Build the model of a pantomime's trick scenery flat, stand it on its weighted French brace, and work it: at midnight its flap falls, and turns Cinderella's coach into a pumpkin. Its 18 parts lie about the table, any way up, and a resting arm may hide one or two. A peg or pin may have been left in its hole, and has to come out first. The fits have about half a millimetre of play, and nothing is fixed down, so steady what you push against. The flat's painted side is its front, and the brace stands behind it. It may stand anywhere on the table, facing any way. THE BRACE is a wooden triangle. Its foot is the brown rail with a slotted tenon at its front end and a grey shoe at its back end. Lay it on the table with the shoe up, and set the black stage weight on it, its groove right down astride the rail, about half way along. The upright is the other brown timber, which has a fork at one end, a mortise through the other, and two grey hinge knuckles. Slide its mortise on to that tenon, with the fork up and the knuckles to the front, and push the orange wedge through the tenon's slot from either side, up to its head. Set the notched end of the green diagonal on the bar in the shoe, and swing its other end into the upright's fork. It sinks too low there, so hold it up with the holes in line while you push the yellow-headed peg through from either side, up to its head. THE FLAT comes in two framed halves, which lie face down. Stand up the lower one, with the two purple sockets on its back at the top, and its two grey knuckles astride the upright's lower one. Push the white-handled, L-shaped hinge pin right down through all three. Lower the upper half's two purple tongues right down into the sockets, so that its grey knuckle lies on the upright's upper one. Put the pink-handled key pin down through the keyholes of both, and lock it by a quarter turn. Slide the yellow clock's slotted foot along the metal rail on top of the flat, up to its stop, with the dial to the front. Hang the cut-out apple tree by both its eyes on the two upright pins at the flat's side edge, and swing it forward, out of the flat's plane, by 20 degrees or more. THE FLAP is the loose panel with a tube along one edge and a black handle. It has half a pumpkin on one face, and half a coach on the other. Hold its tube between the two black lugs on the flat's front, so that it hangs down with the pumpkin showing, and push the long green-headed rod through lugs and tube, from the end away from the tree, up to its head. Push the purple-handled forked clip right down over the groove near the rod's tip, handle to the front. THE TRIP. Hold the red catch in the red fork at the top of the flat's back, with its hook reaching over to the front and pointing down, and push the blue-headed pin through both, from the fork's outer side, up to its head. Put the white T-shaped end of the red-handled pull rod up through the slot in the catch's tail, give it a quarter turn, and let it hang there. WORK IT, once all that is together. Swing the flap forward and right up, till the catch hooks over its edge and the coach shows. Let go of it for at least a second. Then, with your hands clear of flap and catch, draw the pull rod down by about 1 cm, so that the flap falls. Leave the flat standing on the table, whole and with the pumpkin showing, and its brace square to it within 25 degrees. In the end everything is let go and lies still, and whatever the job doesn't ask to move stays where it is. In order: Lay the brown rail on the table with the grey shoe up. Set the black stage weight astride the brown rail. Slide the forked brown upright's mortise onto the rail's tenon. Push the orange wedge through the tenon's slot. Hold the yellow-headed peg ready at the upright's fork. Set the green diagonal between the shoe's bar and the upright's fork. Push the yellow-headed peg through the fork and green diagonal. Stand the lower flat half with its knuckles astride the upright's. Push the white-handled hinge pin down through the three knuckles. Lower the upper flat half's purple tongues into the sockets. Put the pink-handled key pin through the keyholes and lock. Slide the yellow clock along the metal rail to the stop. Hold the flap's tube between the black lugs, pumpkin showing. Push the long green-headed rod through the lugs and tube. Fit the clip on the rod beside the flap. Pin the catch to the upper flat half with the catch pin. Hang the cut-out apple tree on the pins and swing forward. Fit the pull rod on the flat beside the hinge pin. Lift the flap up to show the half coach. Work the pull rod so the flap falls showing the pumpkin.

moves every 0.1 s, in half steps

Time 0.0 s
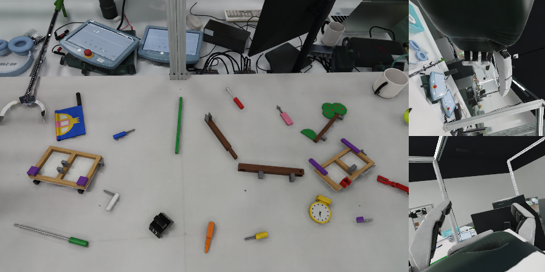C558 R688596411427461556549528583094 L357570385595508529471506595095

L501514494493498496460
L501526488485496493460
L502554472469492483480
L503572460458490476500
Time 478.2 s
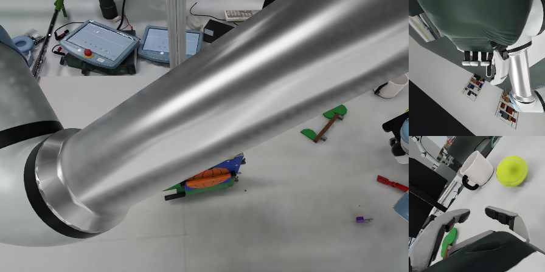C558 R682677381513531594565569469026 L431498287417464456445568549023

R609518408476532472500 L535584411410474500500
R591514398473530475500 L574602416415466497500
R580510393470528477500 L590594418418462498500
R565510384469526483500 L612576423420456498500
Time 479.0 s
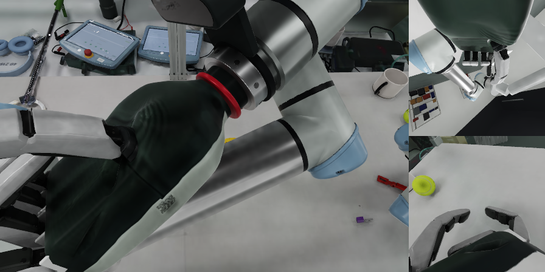C558 R710681338552555566560531426026 L468525260431434470458570442023

R536510350463524494500 L649550450452442477500
R529508338460524497500 L656548455470440481500
R524508333457526498500 L661548459479442485500
R515504325456528502500 L667546468491442494500
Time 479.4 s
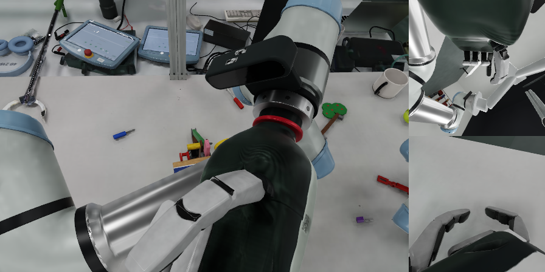C558 R715683309562567540547509412026 L496534252437435457493560420023

R511504326454528504500 L668540473498444498500
R501502324453526510500 L672536484505446507500
R493502324452526514500 L672534492509448512500
R480498327448524521500 L671534506510450519500
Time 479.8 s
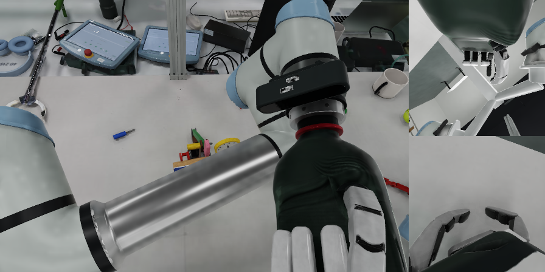C558 R716683276562578507532484407026 L528541249458435437518562424023

R468494333445522524500 L671534514512450521500
R454478358433506532500 L668536530513450525500
R445462383426494535500 L666538538512450527500
R442444440420470535500 L660542553511452531500
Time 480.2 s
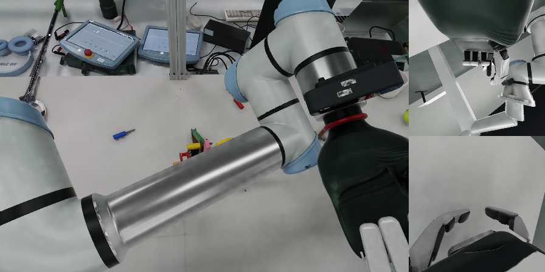C558 R708678252546584470536452420026 L558548254492436424529572437023

R442436483419458531500 L656544562509452531500
R443430524420446527500 L648550579508452535500
R442428538421446523500 L639550585509452533500
R435428551420444519500 L629560601508450537500
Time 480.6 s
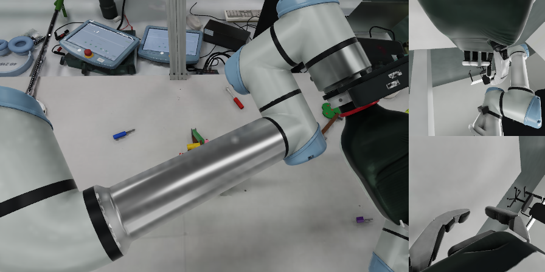C558 R698665255547569445565431468026 L585558269529443423530581450023

R431428558417446514500 L620560605508452535500
R419434568416446510500 L604566618507452534500
R409440574415448505500 L594574626505450534500
R385468574425452504500 L578572635505450534500
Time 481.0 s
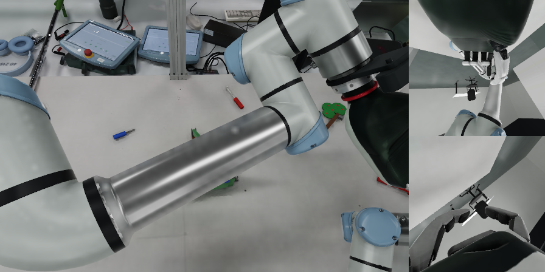C558 R683654267565539435569434529026 L604571291563456436524589463023

R368492575434456503500 L565576638504452536500
R350530564459468509500 L545580646504452536500
R346550555476476515500 L532582647507452534500
R342568552506490528500 L513584649507452532500
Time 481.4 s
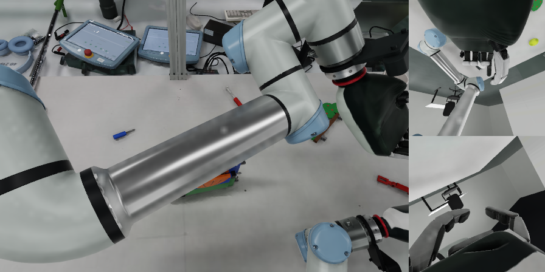C558 R656659279575528441564449557026 L612586317587475458514595472023

R346570555523496536500 L501590650505454534500
R357570568548504540500 L483584648505456534500
R370568575559508540500 L470586649505456534500
R391558584568512536500 L456578638507458530500
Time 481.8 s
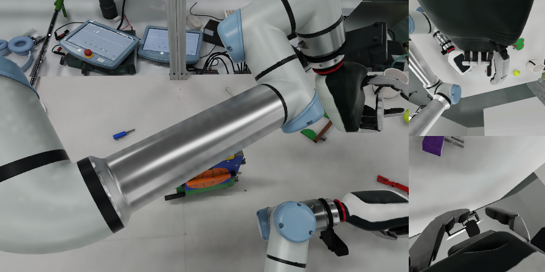C558 R631671292564561453577451541026 L609603344599496485500597477023

R405548583567514532500 L450574628506460528500
R429532570559514522500 L452556602505470524500
R444522559547512517500 L452552585503474521500
R465512537531508509500 L469526555503484513500
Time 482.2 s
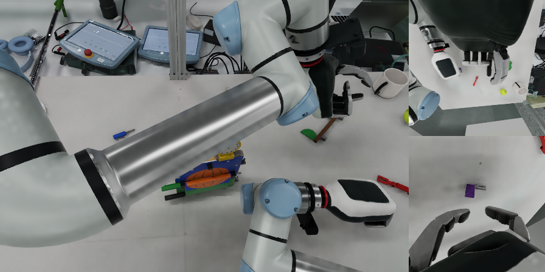C558 R619677304551582474586452518026 L600613362599511504490597479023

R478506526519506506500 L477518540504488509500
R490502508507502504500 L485516521501494506500
R495500503 L496502509
hold
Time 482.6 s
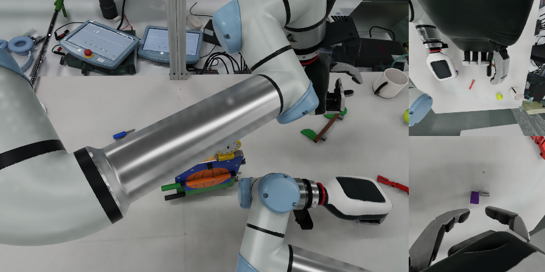C558 R617678306548585478587453513027 L598616366599515508487597480023

L500496500
L502494498
L500496498
L498504502
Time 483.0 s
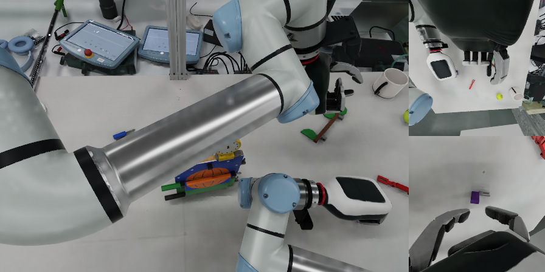C558 R617678306548585478587454514027 L598615366599515508487597480023

hold
hold
L502496498
hold
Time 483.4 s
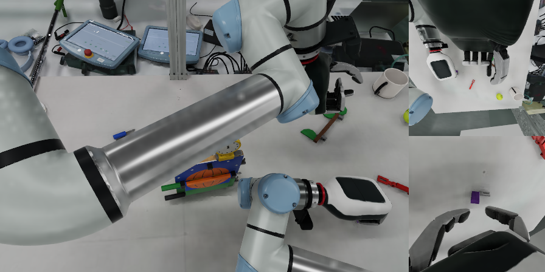C558 R617678306548585478588454514027 L598615366599515508487597480024

hold
hold
hold
R504510499500504498500
R509522496503506497500
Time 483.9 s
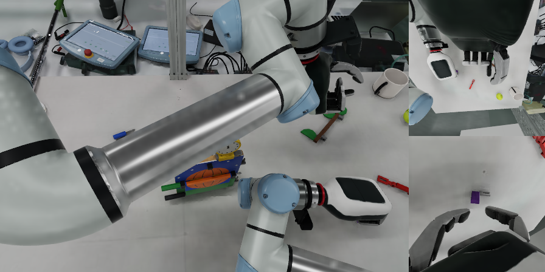C558 R617679306549584478587453513027 L598615366599514508487597480024

R515532495505510495500
R515532497507508495500
R515534495505508497500
R515534495
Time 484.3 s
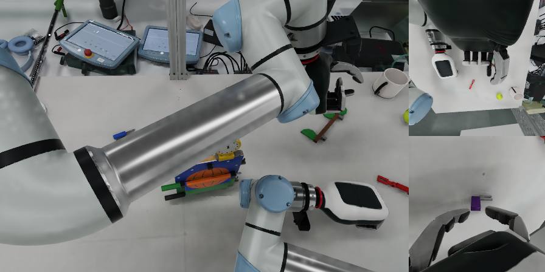C558 R620685305549584478587451507027 L598615366599514508487597480024

R513530495
R511522496
R507516497
R507512497
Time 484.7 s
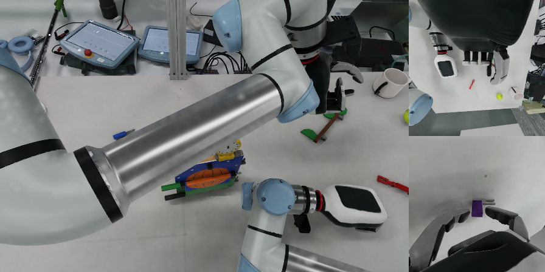C558 R622689304549584478587451506027 L598615366599514508487597480024

R504508499
hold
hold
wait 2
R502502500500500500494
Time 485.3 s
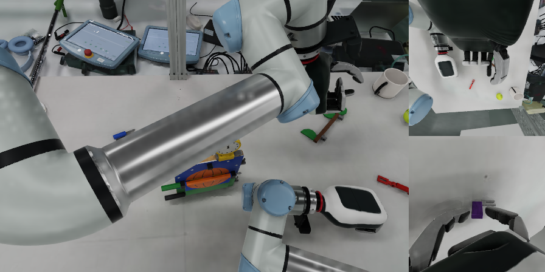C558 R622690304549584478587451506027 L598615366599514508487597480024

R504502499500500500494
R504502499500500500488
R504502499500500500489
R502502500500500500483
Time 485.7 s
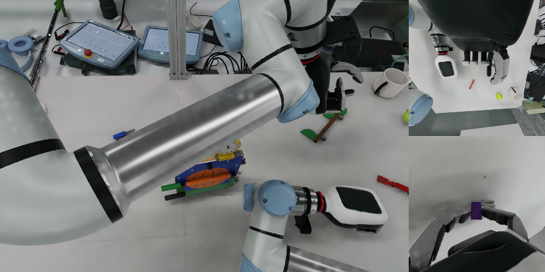C558 R623690304549584478587451506018 L598615366599514508487597480024

R502502500500500500487
R500502500500500500487
R500500500500500500487
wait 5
R500482500
R500466500
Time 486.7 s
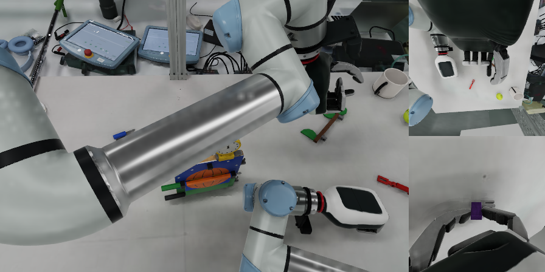C558 R623690304549584478587451506018 L598615366599514508487597480024

R498444502502498502490
R497436505505498503490
R480464516519492517490
R465498527533486528490
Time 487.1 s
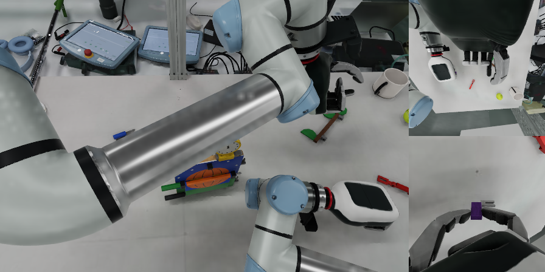C558 R620681305544588485590456506018 L598615366599514508487597480024

R441524534546482541490
R428526535549484544490
R421518531545490545490
R424510528542492542490
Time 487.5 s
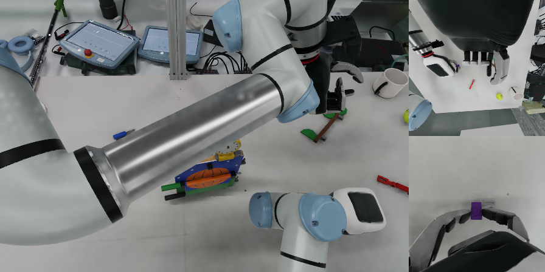C558 R607685311518597516598481504018 L598615366599514508487597480024

R423502523536496541490
R423502522536498541490
R419498523531500542490
R417494520531502544490
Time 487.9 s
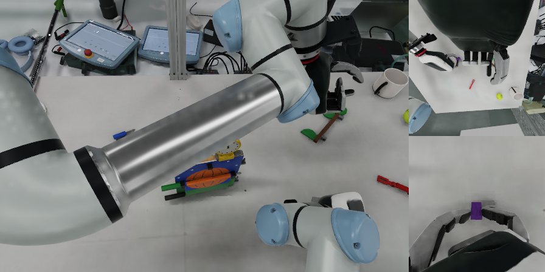C558 R593685315492592537600507504018 L598615366599514508487597480024

R411488521531504546490
R409486520530506548490
R399478520531510554490 L498510498504504501500
R391470518531512560490 L497518493507506504500
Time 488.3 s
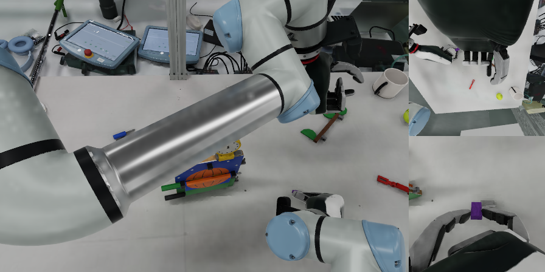C558 R575682319466576555593538504018 L598615366599515507487597481024

R386456513530516566490 L491544484515518514500
R385446511530518568490 L483570476520528521500
R390434508525522571490 L468596462525542532500
R395430503520524572490 L462600452529550535500
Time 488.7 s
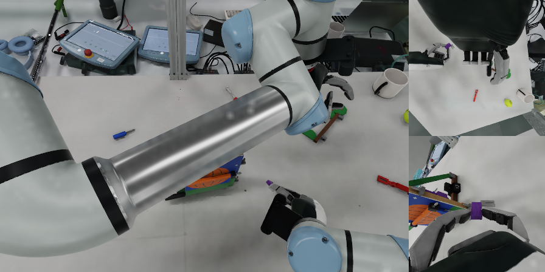C558 R554672321447545572568573504018 L594628361595529491471596498024

R408430500515526571490 L445606444528554541500
R416434497511524568490 L439602443525556543500
R434446499505522559490 L423594443518556545500
R449456501503518550490 L414592446516556547500
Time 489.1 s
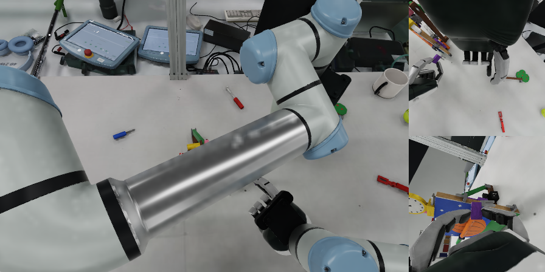C558 R539661321445518582533594502018 L582646351576556466450583526024

R463470500502514537490 L413572449511554543500
R473478500502512529490 L414562454509550541500
R479484501501508525490 L424544464505540534500
R481486502499508522490 L433534470502534529500
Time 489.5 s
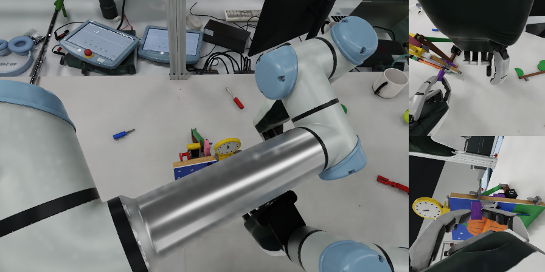C558 R534656321449507586513599500018 L568655343547573451443568547024

R485490501499506520490 L449528480499522520500
R485488501500508518490 L462518485500516516500
R490492500498506516490 L483506492500508508500
R492494500499506512490 L484510496499506506500
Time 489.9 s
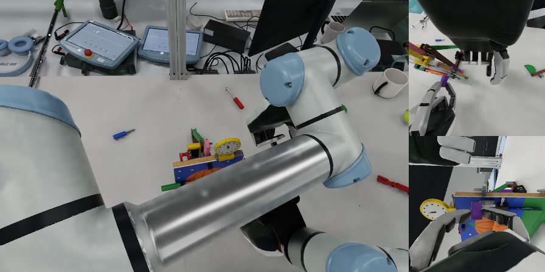C558 R531655320452501588502600499018 L562658341535577447442562552024

R498498502499502506490 L496502499
hold
hold
hold
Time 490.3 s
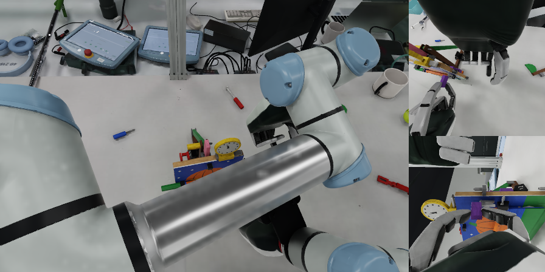C558 R531654320452501588500600499018 L561659340534577446442562553024

hold
R503504503503504503490 L486496509498494500500
R503510505505506505490 L471492518494488499500
R502514502503506505490 L443488532486474497500
R500514502 L425488542479466495500
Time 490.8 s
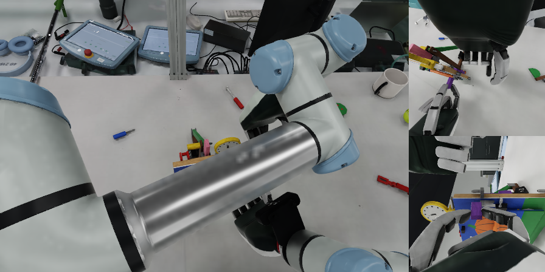C558 R531656321455498589498600501018 L558657343539575446440565546024

R500510500 L415506540475458492500
R498508500 L419528533476456490500
L438556512483464492500
L459562499489476495500
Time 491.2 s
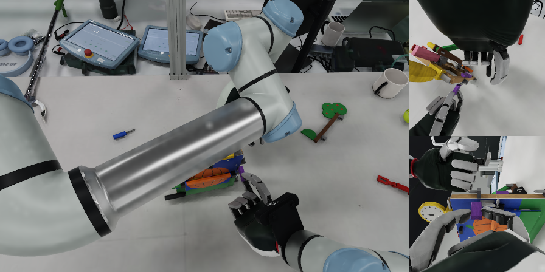C558 R531657321455498589498600501018 L544659349557564449435573520024

L479554491494488499500
L488542489496494499500
L494524492
L495516495
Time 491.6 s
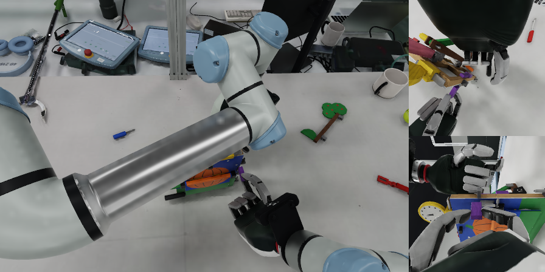C558 R531657321455498589498600501018 L541666348560562450435574515024

L498506498
L498506498
L501502496
L501502496
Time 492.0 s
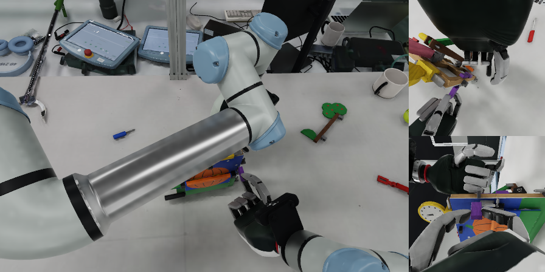C558 R531657321455498589498600501018 L541667348560562450435574514024

hold
L496506499
L496504499
hold
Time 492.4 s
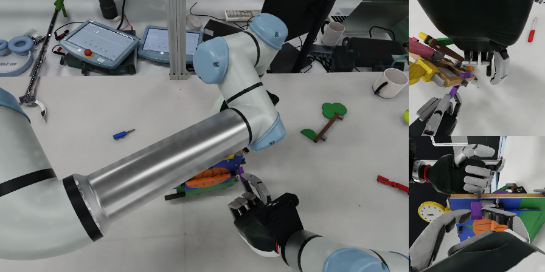C558 R531657321455498589498600501018 L541667347560562450435574514024

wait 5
R500502500502500498490
hold
R500504500
R500504500
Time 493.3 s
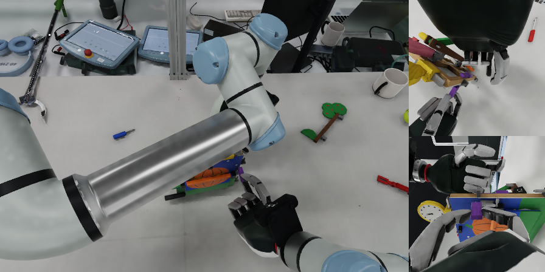C558 R531658321455498589498600502018 L541667347560562450435574514024

R500508500
R500508500
R500510500
R500510500
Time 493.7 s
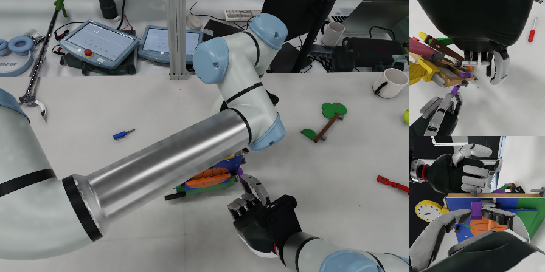C558 R531659321455498589498600502018 L541667347560562450435574514024

R500514500
R500514500
R500516500
R500516500
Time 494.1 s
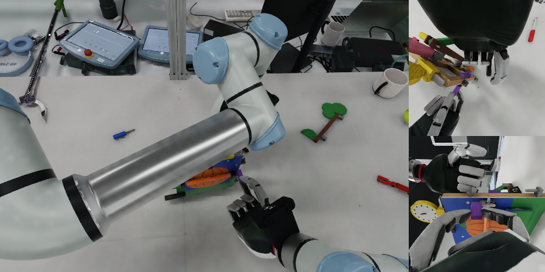C558 R531662321455498589498600502018 L541667347560562450435574514024

R500510500
R500504500
hold
hold
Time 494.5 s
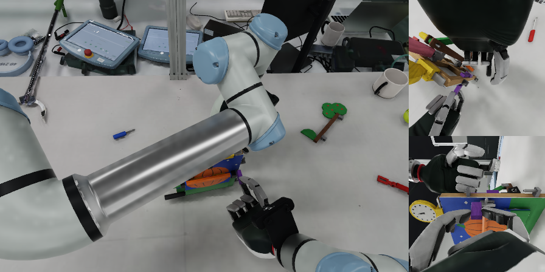C558 R531662321455498589498600502018 L541667347560562450435574514024

hold
R500502500500500498514
R502502500500500498506
hold
hold
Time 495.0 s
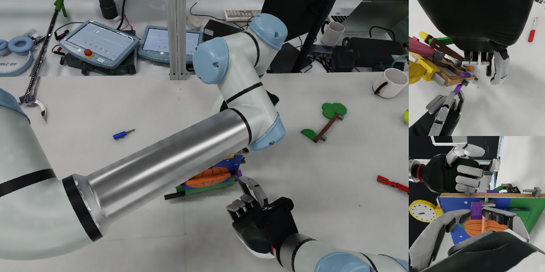C558 R531662321455498589499600502018 L541667347560562450435574514024

hold
hold
R503500495500500500514
R506500491500500500514
